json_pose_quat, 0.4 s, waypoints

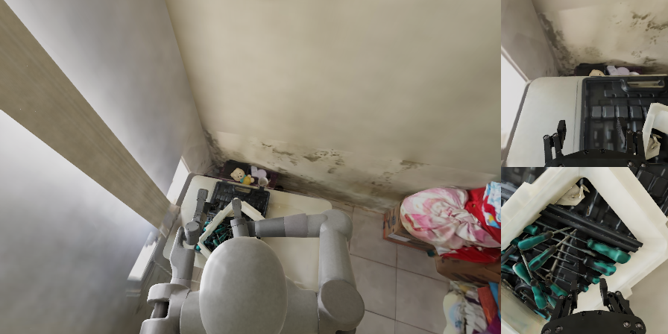R 315 59 123, 22 5 -97, 22 -97 0, 31. L 472 221 140, 82 -11 -56, -15 -99 -2, 70. Camera 26 -4 1269, 49 1 -87, 1 -100 -1
{"right": {"position": [0.315, 0.059, 0.123], "rotation": [0.012, -0.987, -0.112, -0.115], "gripper": 0.031}, "left": {"position": [0.472, 0.221, 0.140], "rotation": [0.024, 0.880, -0.072, 0.468], "gripper": 0.070}}

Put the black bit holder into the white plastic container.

{"right": {"position": [0.311, 0.054, 0.145], "rotation": [0.014, -0.987, -0.111, -0.119]}}
